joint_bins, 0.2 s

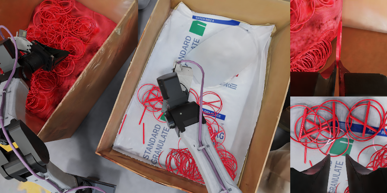R joints 34 112 92 -48 12 28, 370 -6 270, 42 4 -91, 7 -100 -1, 26. L joints 37 120 85 -15 44 -40, 465 411 266, 78 -28 -55, 45 -35 82, 3. Camera 231 57 1097, 17 4 -98, 23 -97 0

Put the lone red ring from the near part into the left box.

117 125 121 146 131 122 76 128 139 122 146 128 128 0
